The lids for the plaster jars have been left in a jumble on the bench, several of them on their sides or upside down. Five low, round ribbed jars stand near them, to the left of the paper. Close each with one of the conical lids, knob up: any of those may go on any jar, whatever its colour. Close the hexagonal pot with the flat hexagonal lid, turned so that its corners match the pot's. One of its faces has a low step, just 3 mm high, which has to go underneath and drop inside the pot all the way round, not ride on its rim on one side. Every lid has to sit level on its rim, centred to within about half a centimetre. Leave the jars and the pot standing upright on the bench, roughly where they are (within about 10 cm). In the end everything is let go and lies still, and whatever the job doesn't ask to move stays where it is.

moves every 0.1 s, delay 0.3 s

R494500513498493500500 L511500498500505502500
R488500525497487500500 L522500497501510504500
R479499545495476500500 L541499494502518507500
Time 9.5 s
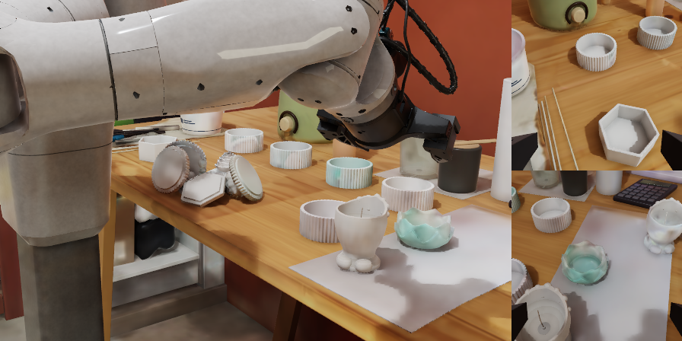C515 R544549444545556569583502444089e440517381 L427547612578560517520502402090e347549542

R473498557493469501500 L554499492503524509500e494460565
R470498563493466500500 L558498485503530510500e500446574
R470498564494466500500 L555503479502533512500
R469498564497466500500 L544502467502535510500
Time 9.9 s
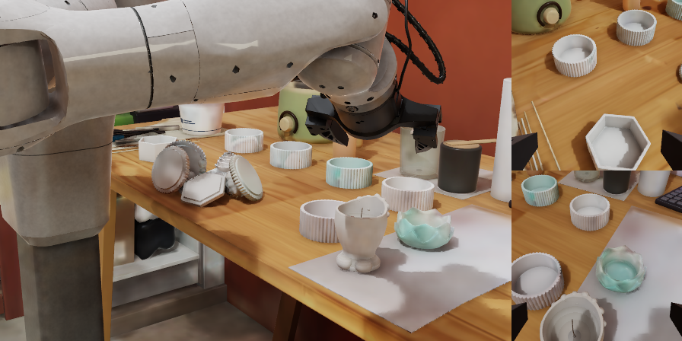C515 R538549457527560575594500466089e449515379 L439547610576564504502504400090e347544554

R469498563498465500500 L534499457502537508500
R471500557499468501500 L520499455500533506500e522449537
R474500552501471501500 L510499458500529505500e520455527
R481500537501480501500 L504503468499520504500
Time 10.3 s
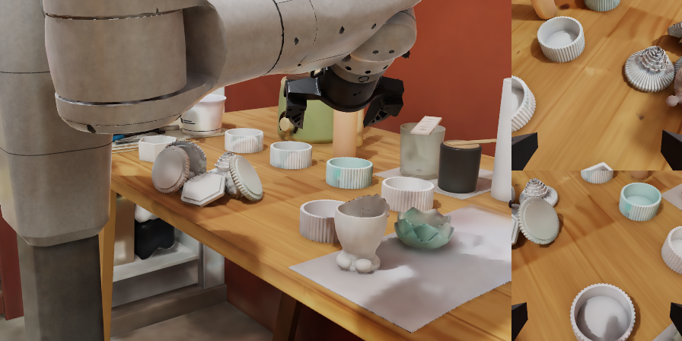C515 R526547483490565575599499514089e477510380 L459547598562574472455504411090e352523580

R488501524500487501500 L503503479500513503500
R494501511500493501500 L501502490500506502500
R498501503 L500501497
hold
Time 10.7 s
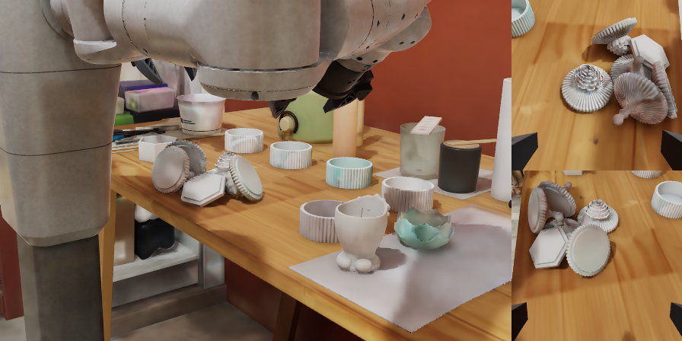C515 R518547501465564568588499547089e500506389 L463546583544576452426501433090e359508591

hold
hold
L507508494505506502480
L514515490511512504480
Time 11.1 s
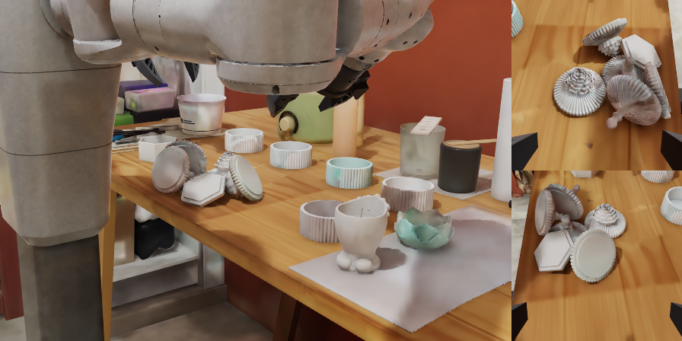C515 R517547503462564567586499550089e504505392 L463546581542577451424501435090e361505592

L523524481518521507489
L530531476523527509500
L531536473526529510500
L531536474527530510500
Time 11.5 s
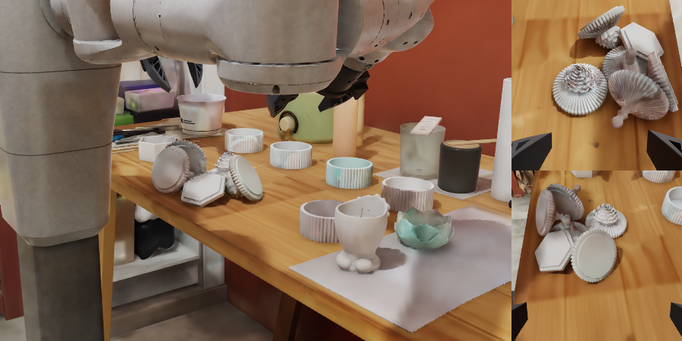C515 R517547503461564566586500550089e504505392 L466549579537581454419504442072e365500595

L529533474524528510500
L528530476522526509500
L521523482516518506500
L514515486510512504500
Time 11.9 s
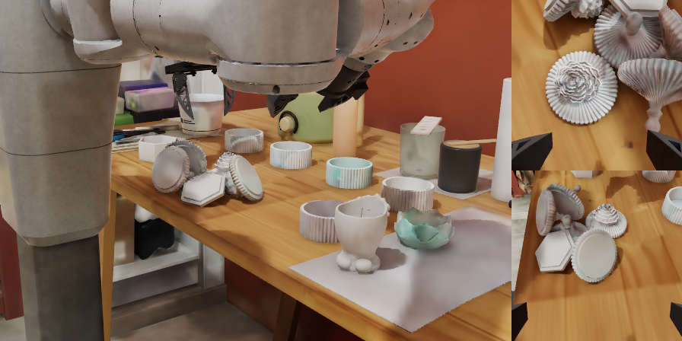C515 R517547503461564566586500551089e504505392 L481563570511598481402508483071e399476598

L507507494505506502500
L502502498
hold
hold
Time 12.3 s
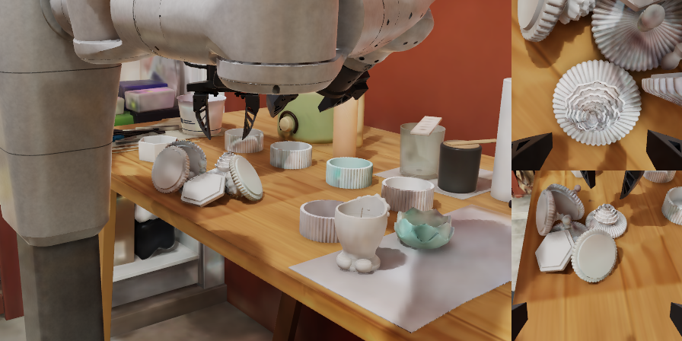C515 R517547503461564566586500551089e504505392 L489571563501600500400501507071e423470592

hold
L501510498
L502520496
L500525496
L499524497
L499521498
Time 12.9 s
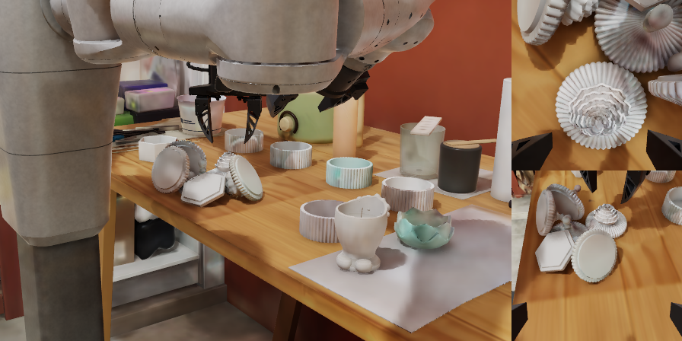C515 R517547503461564566586500551089e504505392 L490574563502600501400501508071e425470592

L499519499
L500511500499500501460
L499504500499500501460
L500500499500500500460
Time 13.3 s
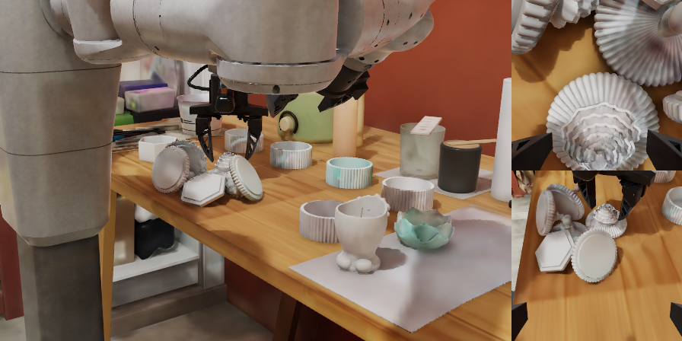C515 R517547503461564566586500551089e504505392 L490583562501600501400501508071e429474592

L500500499500500500460
L500500499500500500460
L500501499500500500460
hold
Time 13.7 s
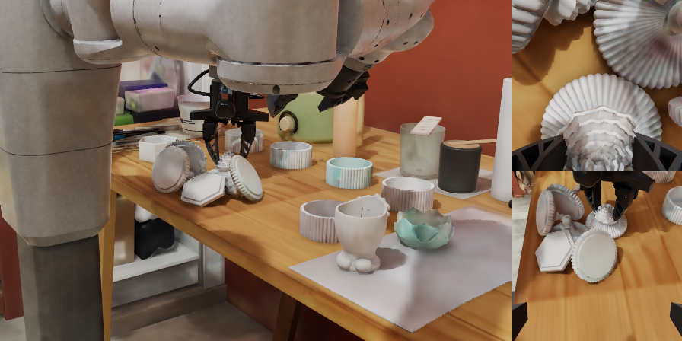C515 R517547503461564566586500551089e504505392 L490584562501600500400500508045e430476592

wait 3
R491503510501495497460 L500488499
R482507520502490494460 L500475499
R468513535503483490462 L502462509500496499490
R460517546504477487481 L503458518500492498490
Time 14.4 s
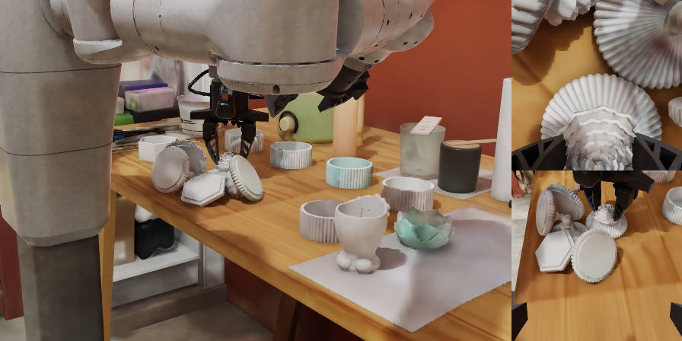C515 R517547504461564566586499551083e505505393 L489584562500600500400500508045e429475592

R454519550504474486492 L505470541500479498490
R454519550504474486500 L505484559500469499490
R454518550505474486500 L501493568500465500490
R455518550505475486500 L501494568500465500490
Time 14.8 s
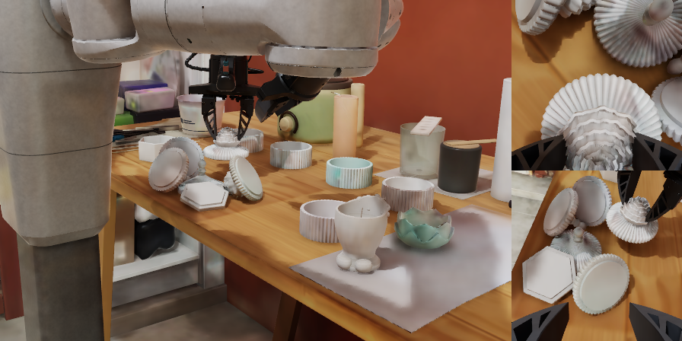C515 R505553519456568559569484571038e516504405 L489571567500600500400500499045e423471593

R458517546504477487500 L501496568500465500490
R462515543504479488500 L500496567500465500490
R473511531503485492500 L500497561500468501490
R482507521502490495500 L500498555500471500490
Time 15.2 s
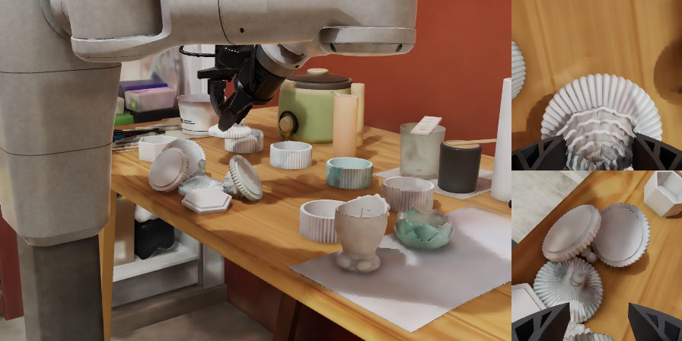C515 R487560539451574546535468588037e529502431 L491567593500600500412500452045e417473596

R493504510501496497500 L500499538500480500490e506511503
R498501503 L500500525499487500490
L501500511499493500490
L500500504
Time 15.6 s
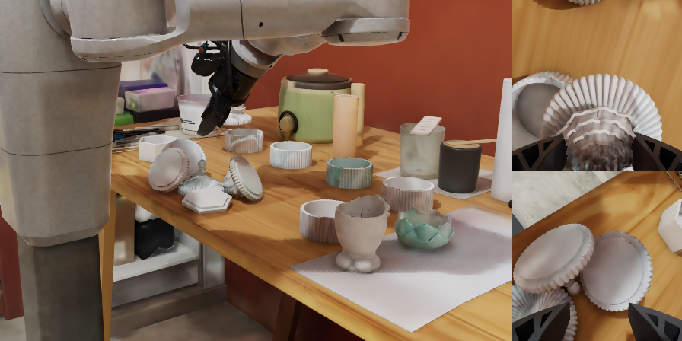C515 R477564551451578539513462592037e532501450 L491566616499600500441500420045e418477597

hold
hold
hold
R500501498495506504500 L506504505
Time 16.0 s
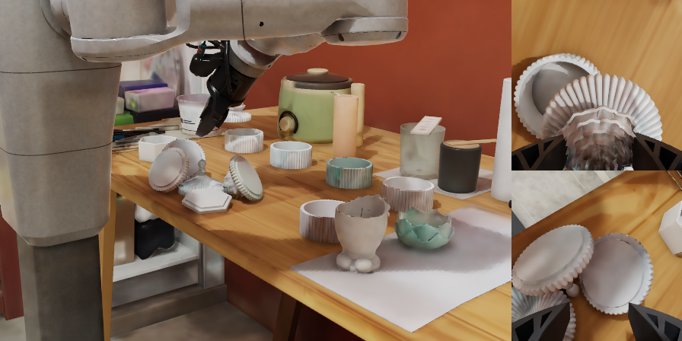C515 R477564551451578539513462592037e532501451 L491566621499600499448499415045e420479597

R499503496489512509500 L513508511
R499505493482520515500 L516513514
R498505492477524518500 L516515514
R498506492476525519500 L511514509
R499506492476526518500 L506513504
R499506492478525517500 L502511501
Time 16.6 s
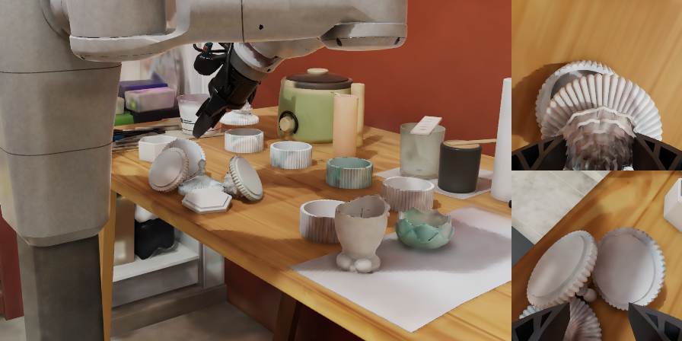C515 R477566549447577535538485591037e532503451 L496569626500600499448499415045e426482597

R500504493479524517500 L501511501
R501503495484518513500 L501506500e506498497
R501502498490512508500 Le505496496
R501500500496506504500e500497499
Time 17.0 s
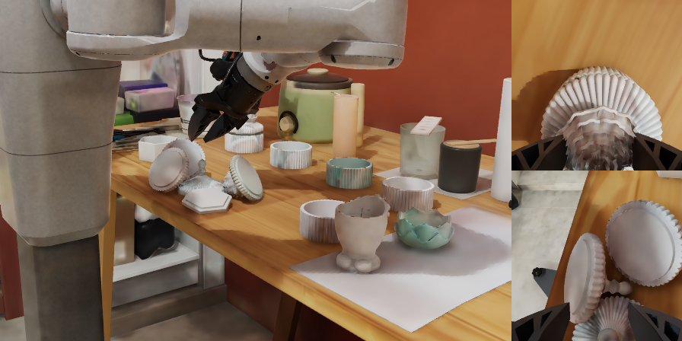C515 R476569545439573530567528569037e532508450 L498574628499600499448499414045e430486596

Re501494500
R502501500
hold
hold
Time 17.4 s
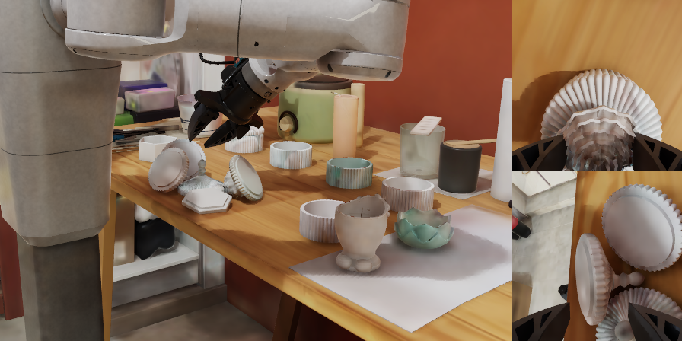C515 R475569544435570530572543554037e532511449 L499575628499600499448499414045e432485595

hold
hold
R494506503 L499500500500501500522
R488514506 L499500500500501500522
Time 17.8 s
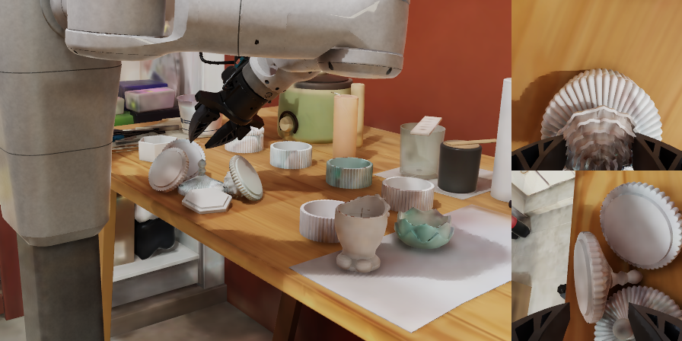C515 R476570544435570530572543554037e532511449 L499575628499600499448499414045e431485595

R482517506 L500486501500500500519
R482517505e499501515 L501472502
R485514505e499497514 L494461490498504497500
R488513503 L486459476495508495500
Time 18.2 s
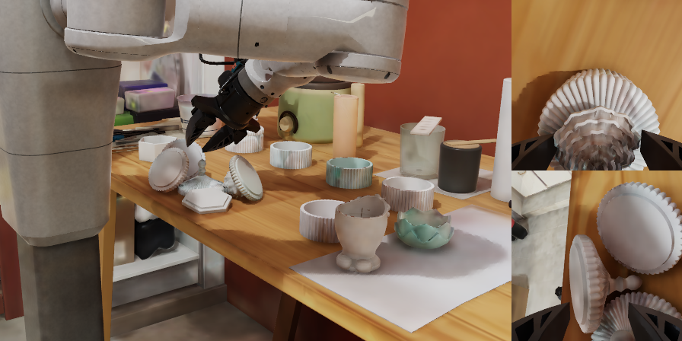C515 R473573545436570531573543554037e531512451 L498575627499600498448498415064e431484595

R493508502 L474463462491512492500
R496503500 L467469452489515490500
L464471448488516489500
R498501499 L465471448488516488500
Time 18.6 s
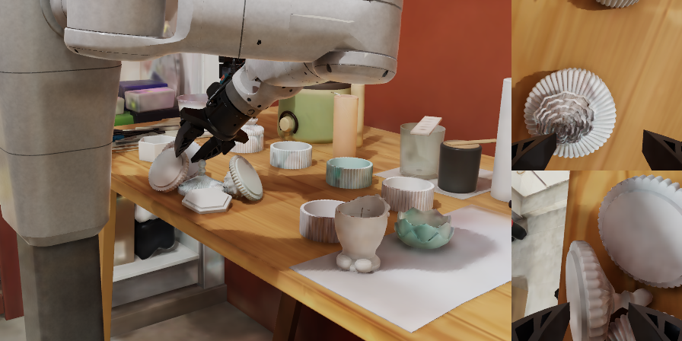C515 R468578548436570531573543554037e531513455 L493562620502600492441495420066e421477596

R498501499e500491504 L464472447489516487500
R498501499e501490504 L464473447490515487500e438515495
L468474451490514487500e445520493
L471475456491513487500
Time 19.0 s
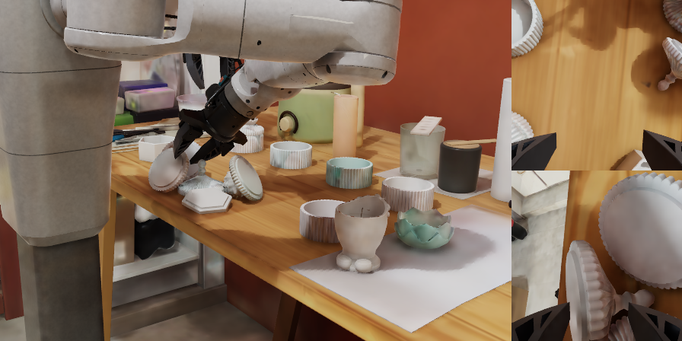C515 R468578548435570531572543554037e531513456 L478551598512596473423492437066e395475598

R499499500500500500463 L480482469494509490500
R499499500500500500463 L488488480496506493500
R499500500500500500478 L495494491499503497500
R500501500500500500483 L499497498
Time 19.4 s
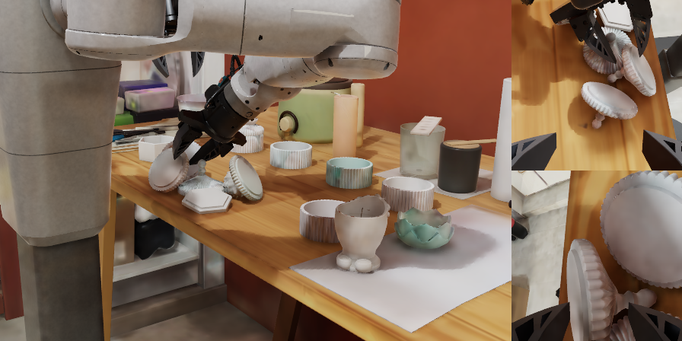C515 R468579548436570531572543554030e531511456 L464542579519588457411497454066e375483597

R500501500500500500483
R501501500500500500483
R501501500
R501501499
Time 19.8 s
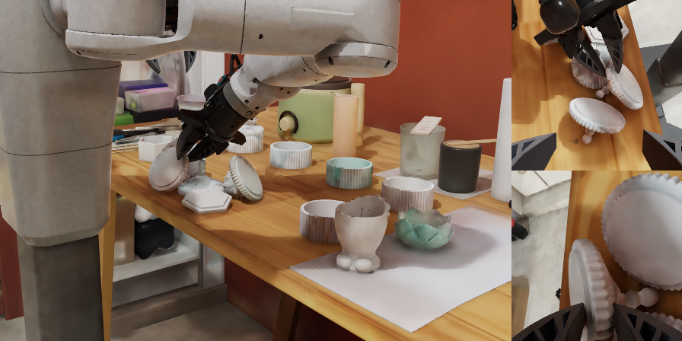C515 R467578548435570531572543554018e531511456 L462540575521586454409499458066e370488596

R500500500
R500500500
hold
R501489500 L513496497493497496471
R501477500 L527493493487494492471
R503462502504497498490 L539493492480490489483
R505455503508494495490 L546491490476489487500
R513460504517486489490e500467492 L535496493481491491500
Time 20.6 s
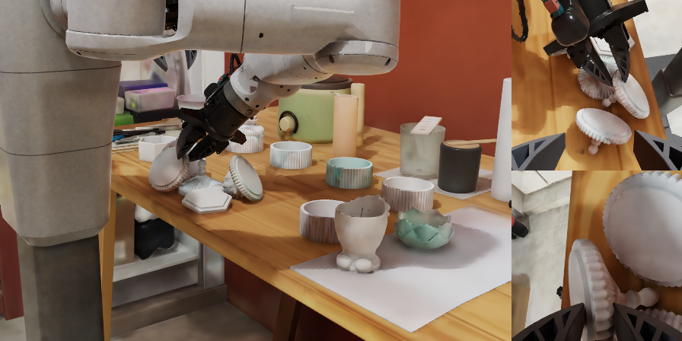C515 R468577547436571530572544553018e531509456 L466538574526582449411501455047e371488596

R519469505524480483490e499469489 L523500495488494495500
R522478503525479480490 L511501498494498498500
R520480502525478481490 L503502500
R520481502525478482490
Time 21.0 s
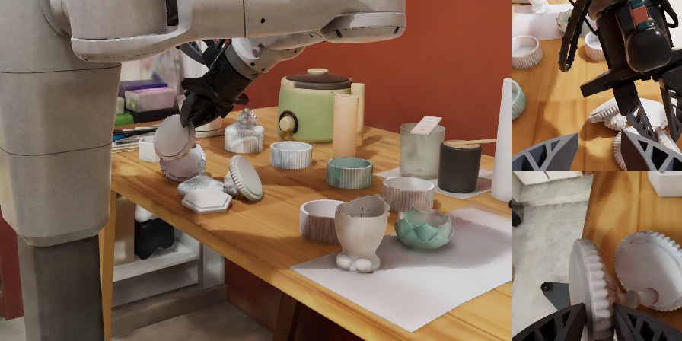C515 R471562548440573533567524570018e531499453 L482534570546559434418501443038e374488598

R520481503525478482490
R520481502525478481490
R520481502525479481490
R520481502524479481490
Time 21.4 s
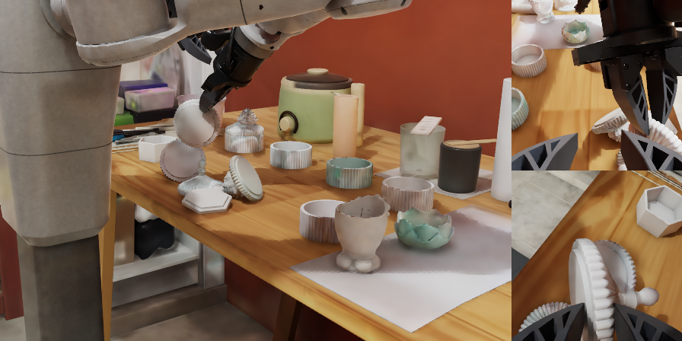C515 R480554550449575543540477589018e531492447 L484534570547557432418500443038e376488598

R521481503525479481490
R520481504524480483490
R519481503523481484490
R515485503517486488490
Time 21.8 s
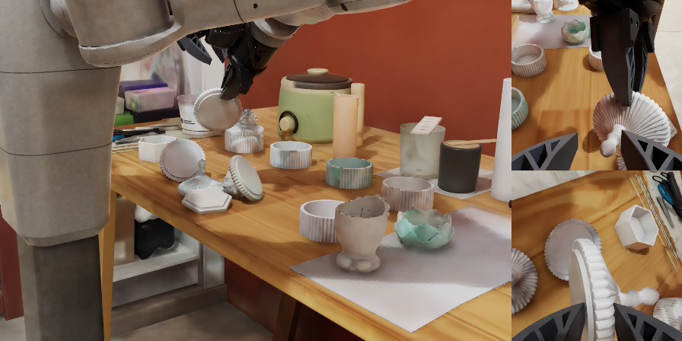C515 R489547551455572554498439579018e530491439 L484534570547557432418500443038e376488598

R511490502511491492490
R505493502506496497490
R503496501
R501497500
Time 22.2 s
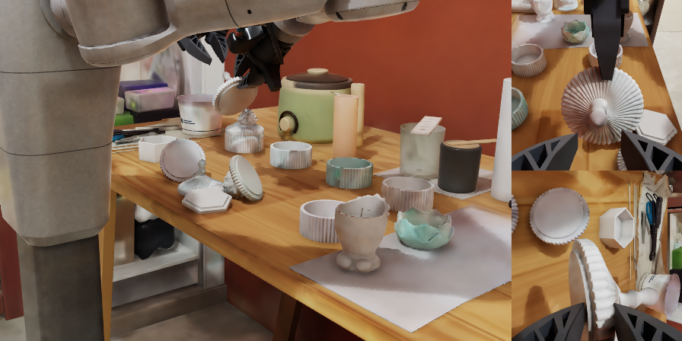C515 R495542552455565561466424556018e529493433 L484534570547557432418500443038e376488598

R501497500
R501497501
R500497501
R500498500
hold
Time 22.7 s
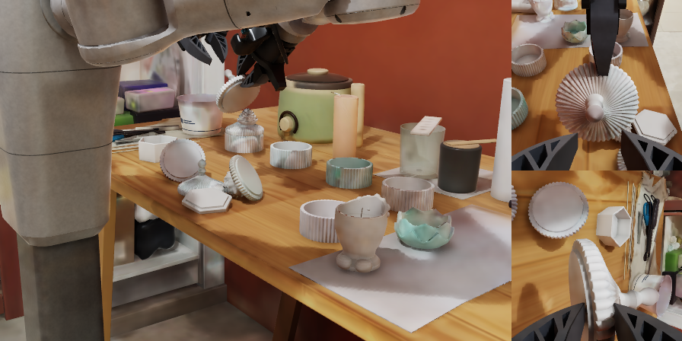C515 R496541552455564562464423553018e529493432 L484534570547557432418500443038e376488598

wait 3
L507504493
L513508486500499499500
L513512482
L511512483
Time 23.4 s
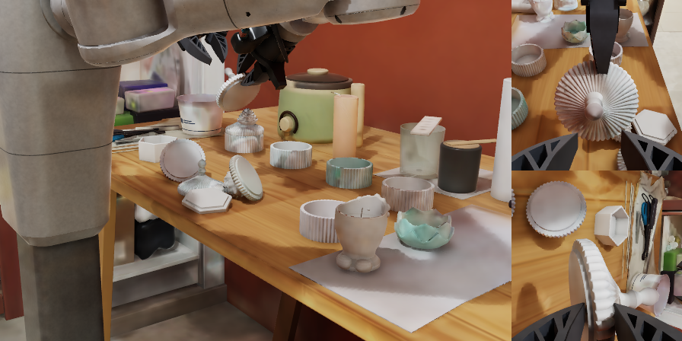C515 R496541552455564563464423552018e529493432 L484535569547557433418500442038e376488598

L509512485
L508511486
L504507492500500501462
L500503496500501501462
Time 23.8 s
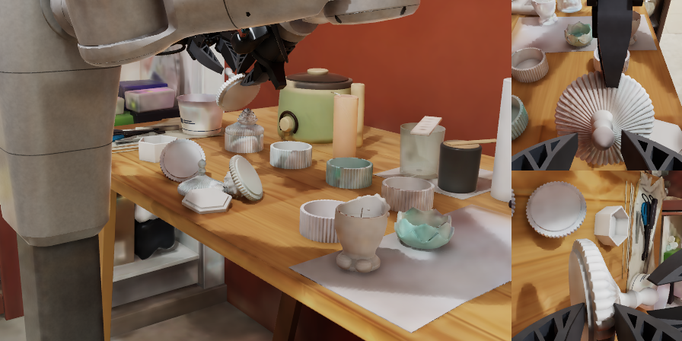C515 R496540552455564563464423552018e529493432 L490538564549556433419501442038e380486599

L499500499500500500477
L500500500500500500487
L500500500500500500487
L500500500500500500487
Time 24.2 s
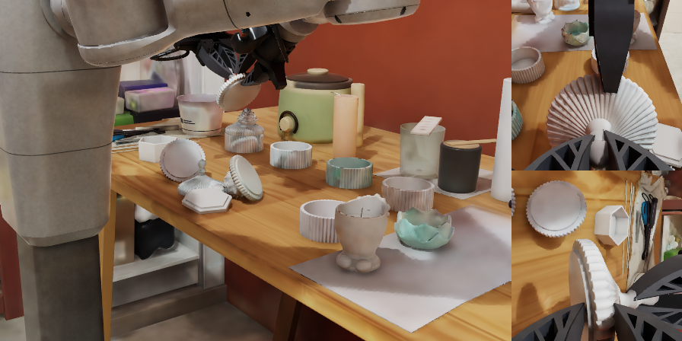C515 R496541552455564563464423552018e529494432 L491541561548557433419500442014e383485600

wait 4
R500500501500500500522
R500500501500500500522
R500500500500500500517
hold
hold
hold
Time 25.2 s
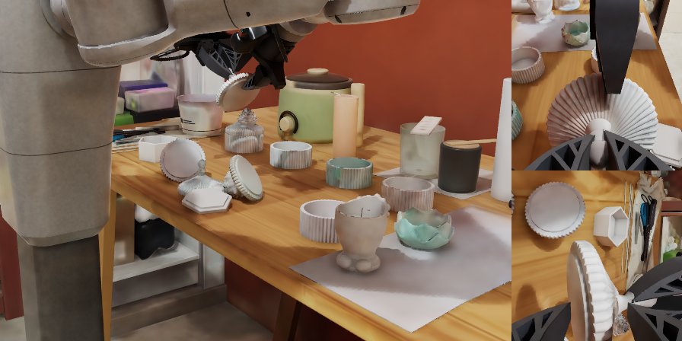C515 R496540552455563563464423552037e529493432 L491541561548557433419500442014e383485600

hold
R507492492
R512484484
R508496474497494491540 L506506507506498505490
R500512466494487483540 L513513515511496511490
R486534467491481478537 L524520526518493518490
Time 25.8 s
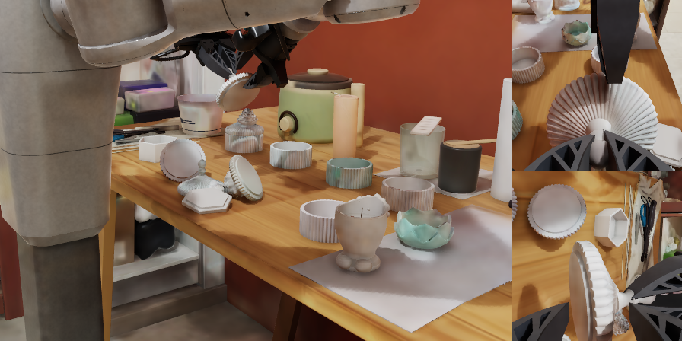C515 R497538550455563563464423552038e529493430 L491541561548557433419500442014e384484600

R478550470489478474518 L531527534524490523490
R470557471488476473508 L534529535526491525490
R470557471488475473500 L533531534526491526490
R472552472488477476500 L531529531524491525490
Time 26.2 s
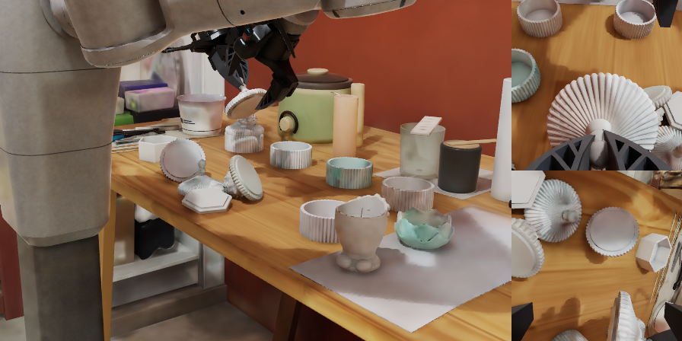C515 R496546538463580547436441549085e527491428 L498548570540577450425496434014e396476598

R474547475489479479500 L528527526521493522490
R481534482492485484500 L521520519516495516490
R485523487495490490500 L514514511511497510490
R493511493498495495500 L507507506505499505490
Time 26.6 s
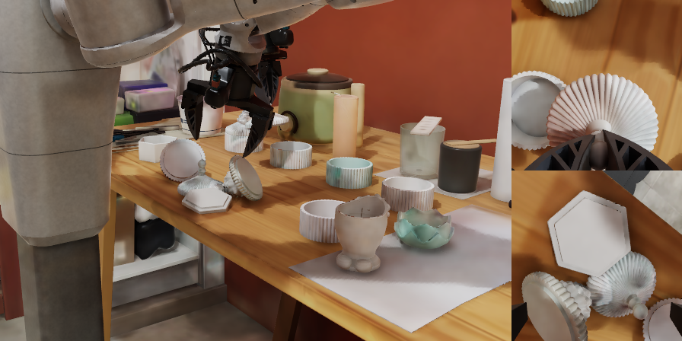C515 R486568527485596523407478530089e530489441 L510559584513598486438497422014e426467589

R497504496 L502503502
hold
hold
hold
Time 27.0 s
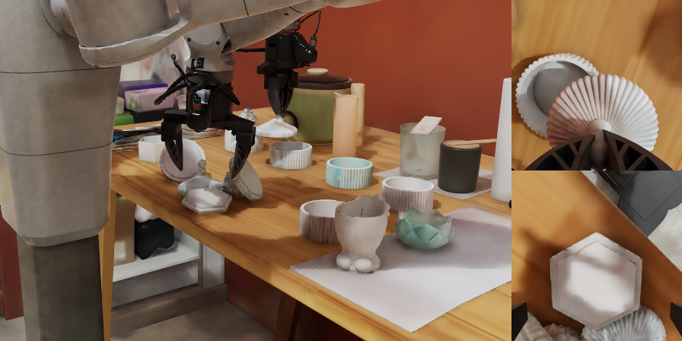C515 R481576523495599516402492520089e530489451 L515564588500600499441500419014e442469580

R500511500 L507503505
R500522501500500501500 L514507510
R498526501 L518510513
R498524502 L519512514
R498520502 L514513510
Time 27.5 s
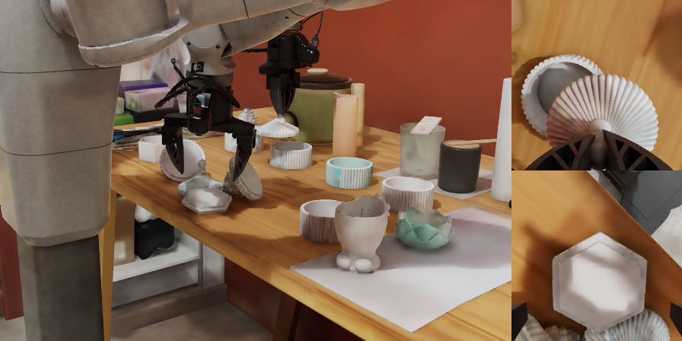C515 R481579523495599517402492519089e530490452 L517564590500600499441500420014e444470580

R498518502 L507513505
R499511501500501500460 L502512501
R499504500500501500460 L501511500
R499501500500500500460 L500506500
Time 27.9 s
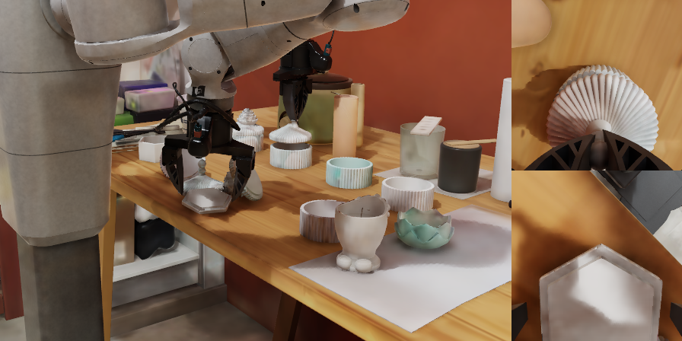C515 R481587524494598516402491519089e531496454 L524569595500600500441500419014e450477578

R499501500500500500460
R499501500500500500460
hold
hold
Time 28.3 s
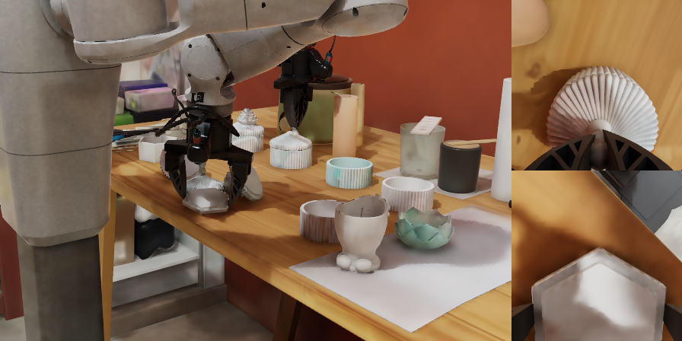C515 R481589524495598517402491520078e531497455 L524572595500600500441500419014e452479578

hold
R495489502 L500500500500500500522
R490477504 L500500500500500500522
R490463512504499504490 L500486500500500500517
R491456516508499508490 L500473500
R503454525517500519490 L492463493493500491540
R512456530525500528490 L482461485486501482540
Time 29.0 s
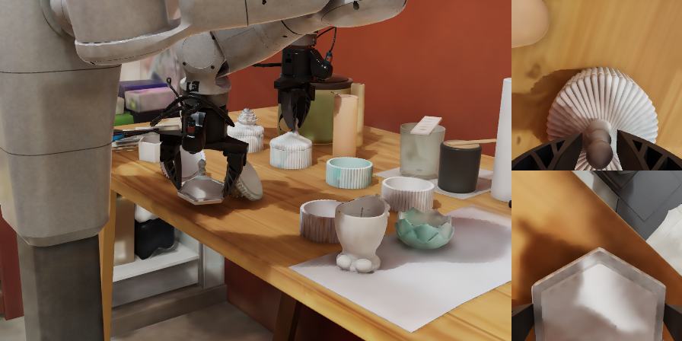C515 R478583525493598516403490520078e531495454 L524571595500600499441499419033e450478579

R525460530526504532490 L469465480478501473540
R525462530526503533490 L463472473473502468523
R527463530526502532490 L457478471471502468510
R526462529526501533490 L458478471471502467500
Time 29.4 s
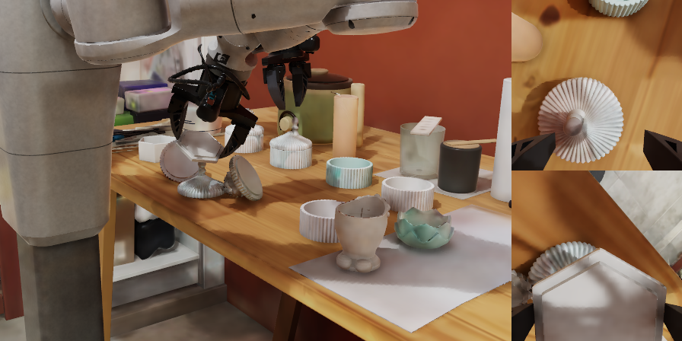C515 R478565535463584541411456509079e530498437 L519559589517597485439499421073e434472586

R526463529526501532490 L459479472471501467500
R526467528524501530490 L458481473471501468500
R517477521517501522490 L458485473472501470500
R512485515511501515490 L460487475473501472500
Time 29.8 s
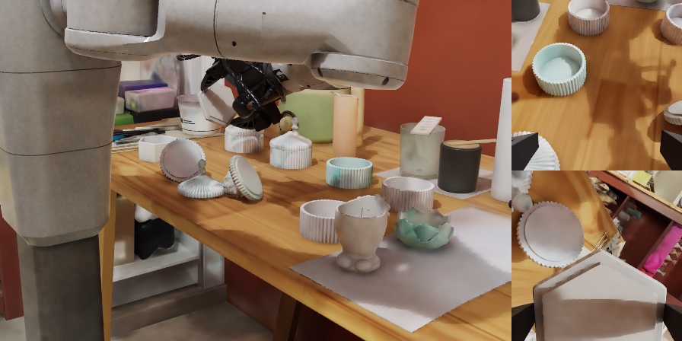C515 R486548547434537565441421484079e528511426 L504548577556565448433498426089e393482600

R506491508506500507490 L470493481480501480500
R503497504 L478499487486501488500
R501498501 L489500493493501494500
R501498500 L496504498
